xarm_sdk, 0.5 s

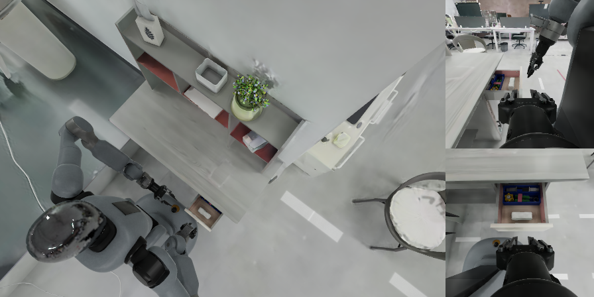R 150 -213 -52, 35 0 -94, -2 -100 -1, 31. L 182 -43 7, 0 -87 -49, -100 0 1, 40. Camera 288 -314 1611, 20 15 -97, 62 -79 0
right.set_servo_cartesian([150.2, -213.1, -52.3, -179.4, -20.2, -1.2])
right.set_gripper_position(256)
left.set_servo_cartesian([182.4, -43.0, 7.5, 178.8, -60.4, -88.8])
left.set_gripper_position(331)

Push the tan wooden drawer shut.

right.set_servo_cartesian([151.6, -214.3, -84.7, -180.1, -19.8, 0.0])
right.set_gripper_position(253)
left.set_servo_cartesian([182.1, -43.1, 7.6, 178.8, -60.4, -88.8])
left.set_gripper_position(333)
